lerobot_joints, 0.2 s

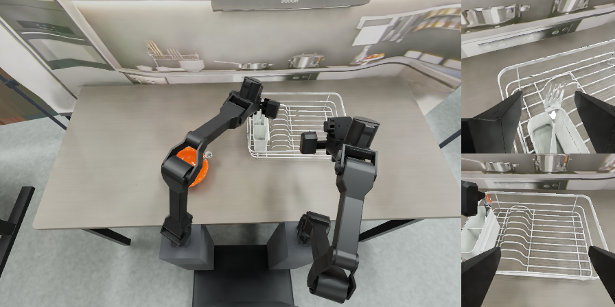R joints -18 46 56 -46 -16 -12, 258 -255 265, 83 2 -56, 3 -100 1, 86. L joints -33 110 86 -11 -3 -9, 468 -72 175, 71 -40 -58, -43 -90 9, 50. Camera -163 26 909, 48 2 -88, -1 -100 -2
{"right_j1.pos": -17.8, "right_j2.pos": 46.0, "right_j3.pos": 55.7, "right_j4.pos": -45.7, "right_j5.pos": -15.8, "right_j6.pos": -11.6, "right_grip.pos": 100, "left_j1.pos": -33.0, "left_j2.pos": 109.8, "left_j3.pos": 85.5, "left_j4.pos": -11.2, "left_j5.pos": -3.0, "left_j6.pos": -8.6, "left_grip.pos": 59}

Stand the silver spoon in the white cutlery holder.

{"right_j1.pos": -17.8, "right_j2.pos": 46.0, "right_j3.pos": 55.7, "right_j4.pos": -45.7, "right_j5.pos": -15.8, "right_j6.pos": -11.6, "right_grip.pos": 99, "left_j1.pos": -33.1, "left_j2.pos": 107.6, "left_j3.pos": 83.8, "left_j4.pos": -12.0, "left_j5.pos": -3.2, "left_j6.pos": -8.5, "left_grip.pos": 58}
